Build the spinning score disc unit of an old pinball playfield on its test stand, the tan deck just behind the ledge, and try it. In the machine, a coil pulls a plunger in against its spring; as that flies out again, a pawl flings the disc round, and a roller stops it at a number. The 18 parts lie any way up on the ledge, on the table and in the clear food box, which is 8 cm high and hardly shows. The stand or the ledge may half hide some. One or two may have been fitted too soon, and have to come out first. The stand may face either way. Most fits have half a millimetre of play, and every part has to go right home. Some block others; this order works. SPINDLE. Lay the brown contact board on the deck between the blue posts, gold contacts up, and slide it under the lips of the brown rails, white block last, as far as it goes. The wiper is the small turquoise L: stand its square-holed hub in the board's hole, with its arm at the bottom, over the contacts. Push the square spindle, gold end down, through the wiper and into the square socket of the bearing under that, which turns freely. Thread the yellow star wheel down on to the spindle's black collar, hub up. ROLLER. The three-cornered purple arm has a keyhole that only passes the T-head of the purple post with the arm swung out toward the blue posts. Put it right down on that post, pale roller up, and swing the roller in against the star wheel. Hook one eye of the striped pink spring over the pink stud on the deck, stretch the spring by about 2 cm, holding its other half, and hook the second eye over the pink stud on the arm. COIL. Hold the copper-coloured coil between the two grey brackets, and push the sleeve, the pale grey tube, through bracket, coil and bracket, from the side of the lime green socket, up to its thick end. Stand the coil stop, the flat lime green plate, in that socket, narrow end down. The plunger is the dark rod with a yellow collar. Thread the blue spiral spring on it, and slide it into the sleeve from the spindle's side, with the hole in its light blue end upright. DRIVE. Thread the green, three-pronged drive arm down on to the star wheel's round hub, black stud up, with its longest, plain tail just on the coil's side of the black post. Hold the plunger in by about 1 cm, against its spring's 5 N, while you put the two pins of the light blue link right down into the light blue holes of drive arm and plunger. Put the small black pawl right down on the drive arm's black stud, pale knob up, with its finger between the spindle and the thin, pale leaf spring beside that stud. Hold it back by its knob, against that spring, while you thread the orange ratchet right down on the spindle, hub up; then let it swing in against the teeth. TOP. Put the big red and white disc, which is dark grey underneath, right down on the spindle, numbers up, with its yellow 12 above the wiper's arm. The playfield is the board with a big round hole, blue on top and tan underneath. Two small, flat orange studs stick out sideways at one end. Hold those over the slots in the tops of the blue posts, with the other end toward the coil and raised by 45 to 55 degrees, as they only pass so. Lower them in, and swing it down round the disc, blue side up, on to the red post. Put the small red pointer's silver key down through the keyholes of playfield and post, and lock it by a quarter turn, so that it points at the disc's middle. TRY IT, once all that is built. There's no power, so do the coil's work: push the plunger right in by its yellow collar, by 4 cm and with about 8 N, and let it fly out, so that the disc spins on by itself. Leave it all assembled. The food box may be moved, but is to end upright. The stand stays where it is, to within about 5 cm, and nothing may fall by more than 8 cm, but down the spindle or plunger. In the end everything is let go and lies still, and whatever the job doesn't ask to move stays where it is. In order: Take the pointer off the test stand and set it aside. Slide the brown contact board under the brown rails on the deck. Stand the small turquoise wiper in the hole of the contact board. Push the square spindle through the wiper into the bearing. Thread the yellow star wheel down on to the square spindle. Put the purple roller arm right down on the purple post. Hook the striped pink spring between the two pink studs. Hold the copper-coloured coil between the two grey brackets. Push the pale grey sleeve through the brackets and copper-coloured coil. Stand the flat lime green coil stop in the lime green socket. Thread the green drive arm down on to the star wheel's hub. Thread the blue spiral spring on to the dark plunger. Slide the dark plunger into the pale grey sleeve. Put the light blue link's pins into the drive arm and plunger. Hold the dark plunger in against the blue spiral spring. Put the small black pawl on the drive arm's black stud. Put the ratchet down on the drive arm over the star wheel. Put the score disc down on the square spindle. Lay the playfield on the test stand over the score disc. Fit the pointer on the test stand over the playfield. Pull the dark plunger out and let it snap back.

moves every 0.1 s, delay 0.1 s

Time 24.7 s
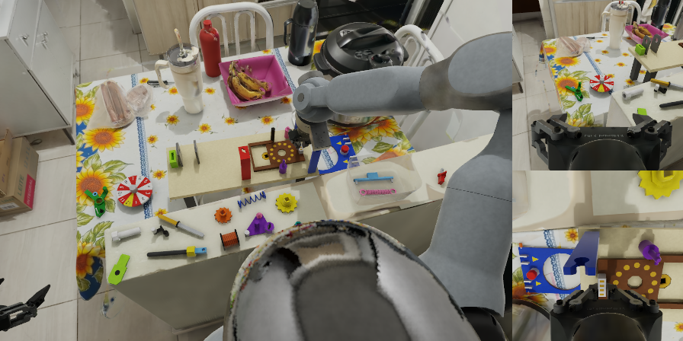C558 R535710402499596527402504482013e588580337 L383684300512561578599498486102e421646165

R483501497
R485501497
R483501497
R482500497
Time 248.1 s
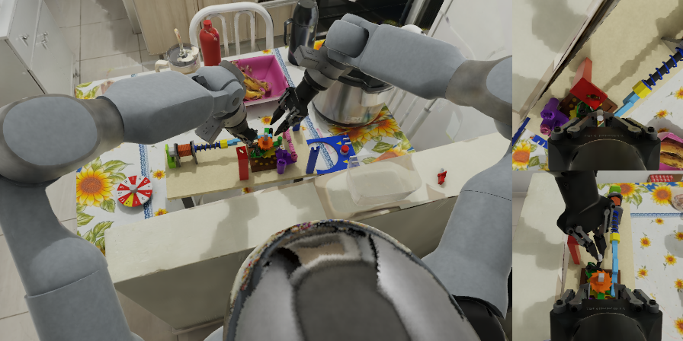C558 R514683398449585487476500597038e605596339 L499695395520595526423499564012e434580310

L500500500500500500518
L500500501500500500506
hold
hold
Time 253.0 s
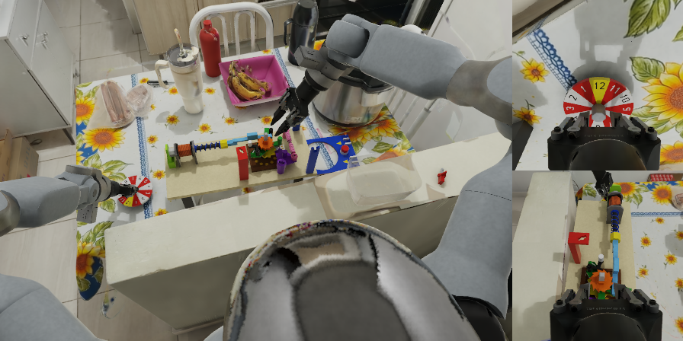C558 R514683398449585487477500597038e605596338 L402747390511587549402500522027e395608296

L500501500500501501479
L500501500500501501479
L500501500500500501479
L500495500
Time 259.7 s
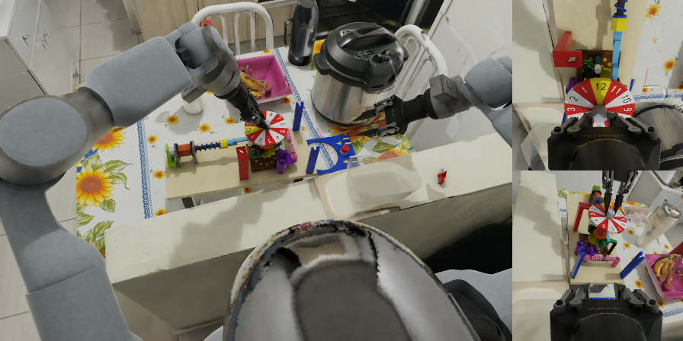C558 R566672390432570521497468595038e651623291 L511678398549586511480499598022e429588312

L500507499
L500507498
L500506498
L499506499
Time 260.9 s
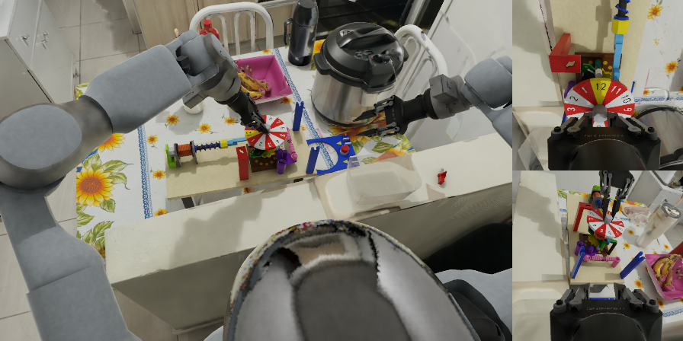C558 R566672390432570521497468595038e651623291 L511682398549586511480499598022e427592314

L497507498
L497507498
L499504498
L500502499
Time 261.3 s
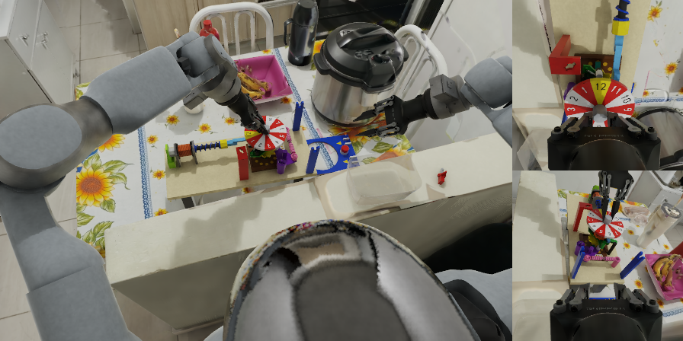C558 R566672390432570521497468595038e651623291 L511683398549587511480499598022e426593314

L500501499e497505501
L501501499500500500490e496506501
hold
hold
hold
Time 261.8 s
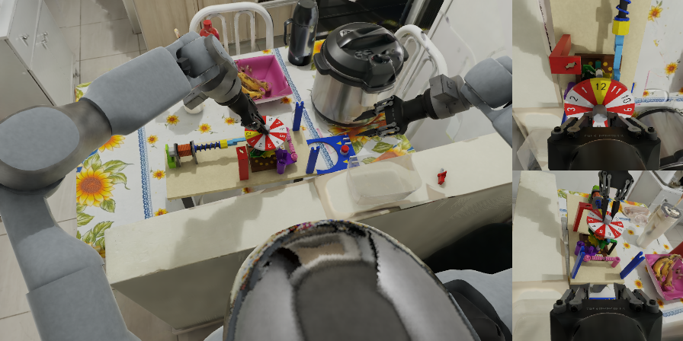C558 R566672390432570521497468595038e651622291 L511683398549587511480499598022e425594314

hold
R503509505496505499508 L500501499500500500521
R505519510492510498508 L500501499500500500521
R508532516487516496507 L496495499500500500519
R510539520484520495500 L493490498500501500507
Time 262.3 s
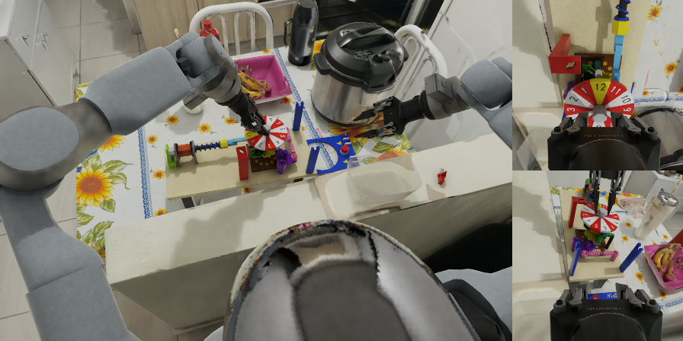C558 R567676393435573523506475597044e650621293 L511682398549586511480499598038e425594313

R511542520484521494500 L486478498
R512543520485522494500 L481470497
R512543520486523495500 L487479499
R513543520487523494500 L495495499
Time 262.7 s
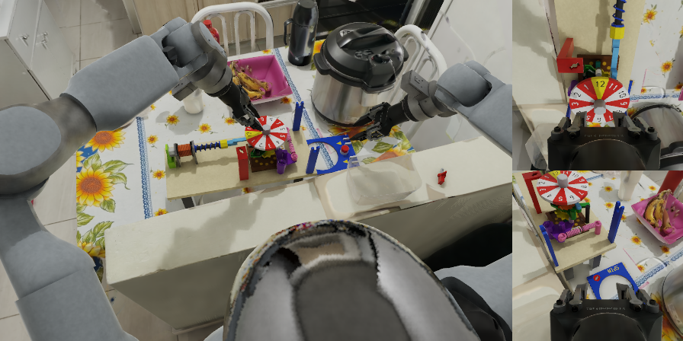C558 R571693402449583525539496592046e645614304 L506672397550586512480498598042e423590310

R513543519488523494500 L499504498
R512542520489523494500 L499504498
R512542519490524494500 L499504499
R512542520491524495500e473486535 L499504499
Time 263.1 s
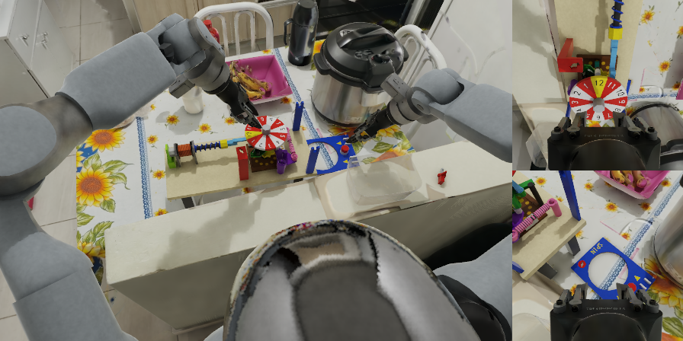C558 R575709411465590527568505573046e637611315 L506672397550586511481498598042e422589310

R513542518491524494500e469484537 L499503499
R517543520492524493500
R515542519493524493500
R515543518494525494500e467505534
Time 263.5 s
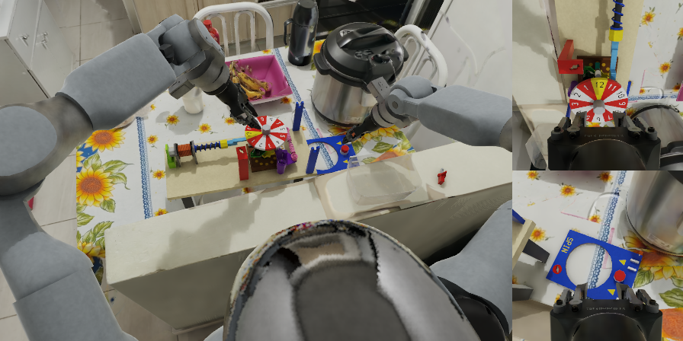C558 R579725419480594527590506543046e626609328 L505673397549586511480498598042e422589310

R511536516496521494500
R512531514497517494500
R508521510499512497500
R505513508500508498500e479497514
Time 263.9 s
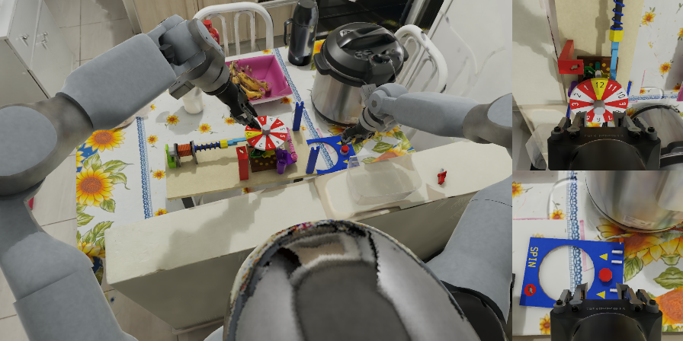C558 R582737424493596526598502519046e616611337 L505673396549586511480498598042e422589310

R503506504500504499500e483493510
R503501503
R503500502
hold
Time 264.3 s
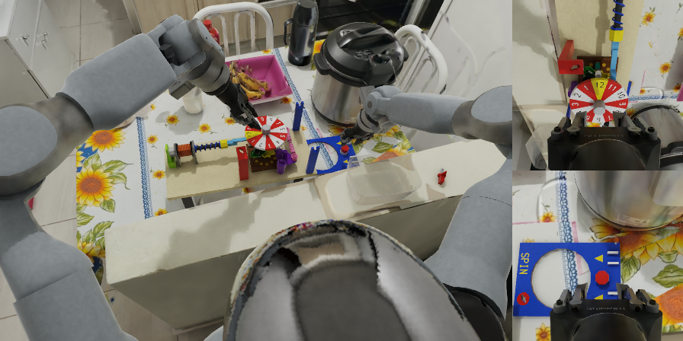C558 R583739425494596526599502515046e612611340 L505673396549586511480498598042e422589310

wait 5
R499514503
R499528507500500499500
R499528505
R499519504e483507511
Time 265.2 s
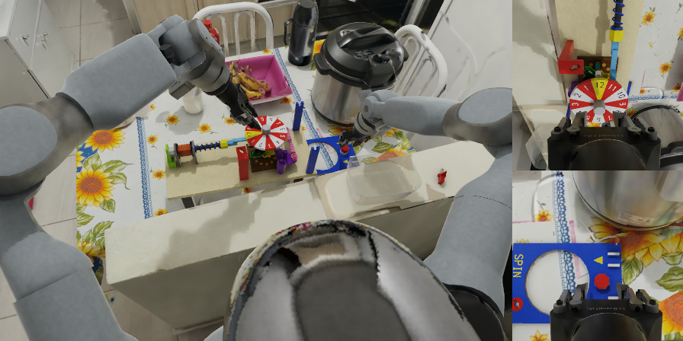C558 R582747427495596526599501515046e609614342 L505673396549586511480499598042e422589310

R500513505e484503509
R502513504
R503509502500500499487
R501505501500500500487
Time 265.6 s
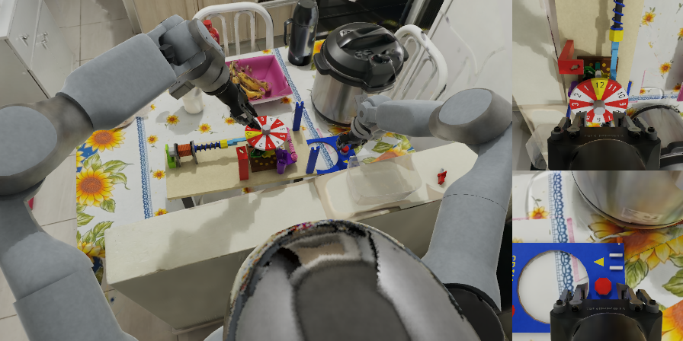C558 R582751428495596527599501515045e604617345 L505673396549586511480499598042e422589310

R500501501500500500460
R500501501500500500464e494497503
R500500500500500500475e494497503
R501500499500500499475
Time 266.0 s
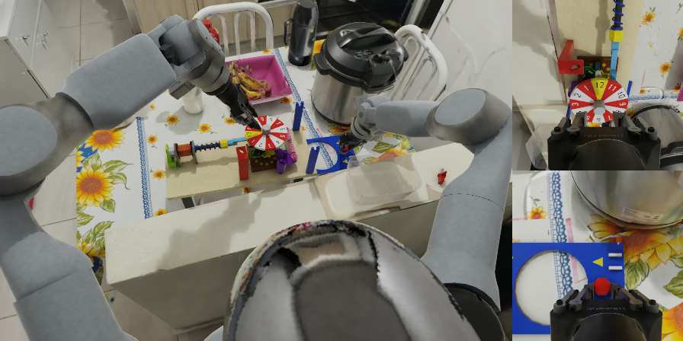C558 R582752429495596527599501515026e603617346 L505673396549586511480499598042e422589310

R500500499500500500475
R499495499
R500489499
R501473500
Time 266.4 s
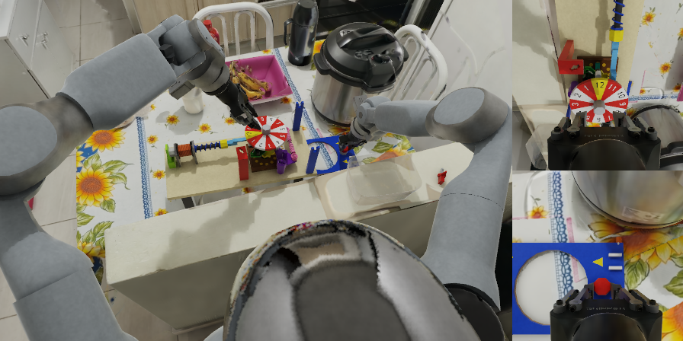C558 R582750428495596527599501516026e603614345 L505673396549586511480499598042e422589310

R502461501e501470493
R500471503e498478496
R500489501
R500500497
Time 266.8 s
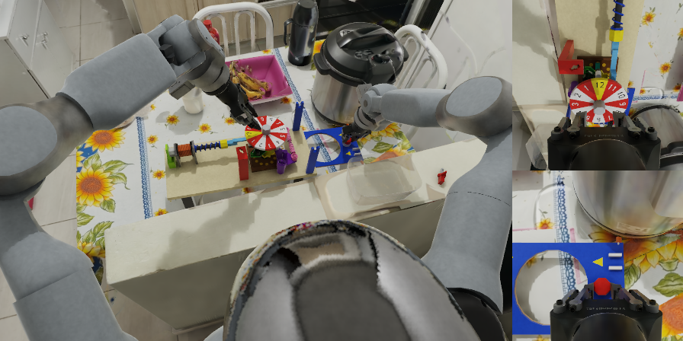C558 R582740429495596528599501515026e604608344 L505673396549586511480499598042e422589310

hold
hold
hold
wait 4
L501499492498493501478
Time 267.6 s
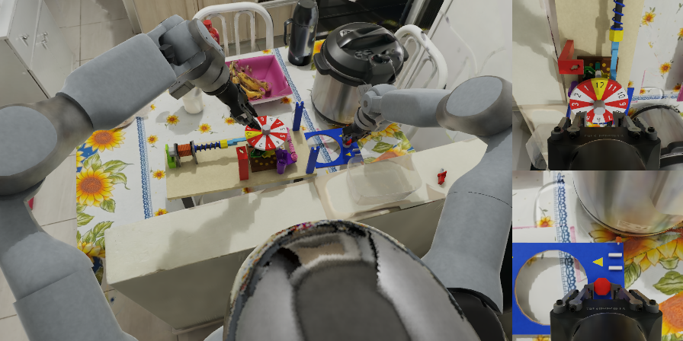C558 R582741429495596527599501515026e604608344 L505673396549586511480499598042e421589309

L501498484497487502478
L503495472497482503484
L503495466496477503495e489474476
L505496459496477502500e499462472
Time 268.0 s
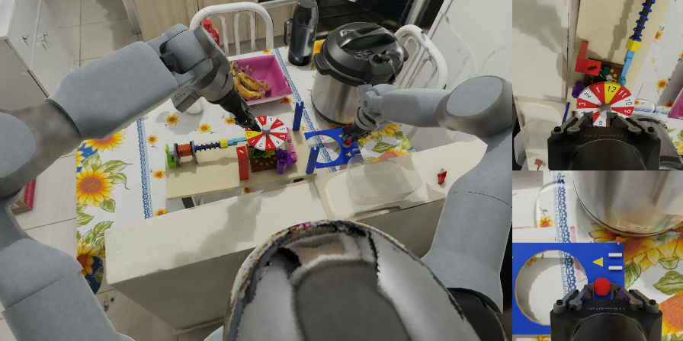C558 R582740429495596527599501515026e604608344 L506672390544588518458502591021e418585305

L500497461497477503500
L499499461497476503500
L500499462497476502500e519458468
L501498462499476501500e527454465
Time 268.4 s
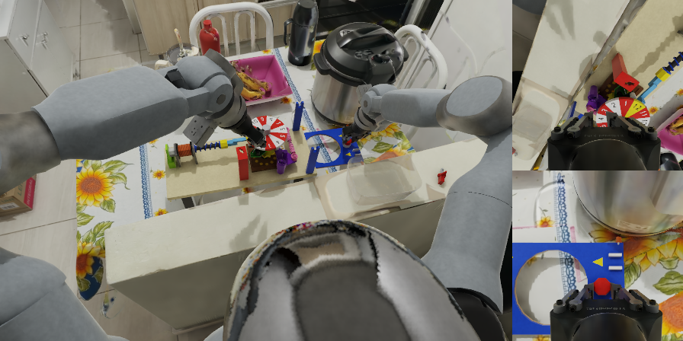C558 R582740429495596527599501515026e604608344 L507671376534590527428507569021e420572294

L499498465500475501500
L499499463500475500500
L500498464500476500500
L500498464501476499500e510485479
